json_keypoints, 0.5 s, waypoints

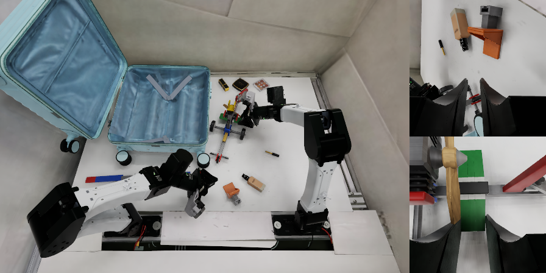R 451 -125 34, 28 82 -51, 94 -33 0, 32. L 138 12 91, -11 -84 -53, -32 53 -78, 18. Camera -115 39 850, 51 0 -86, -1 -100 -1
{"right": {"points": [417.0, -222.9, 94.4, 426.4, -116.5, 33.9, 475.4, -133.6, 33.7]}, "left": {"points": [150.9, 113.5, 154.9, 132.2, 22.5, 76.6, 144.1, 2.5, 106.0]}}

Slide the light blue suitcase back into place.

{"right": {"points": [416.9, -222.9, 94.5, 431.5, -118.4, 33.7, 470.5, -132.1, 33.5]}, "left": {"points": [171.8, 118.9, 215.3, 159.7, 29.2, 128.7, 212.5, 8.4, 172.5]}}
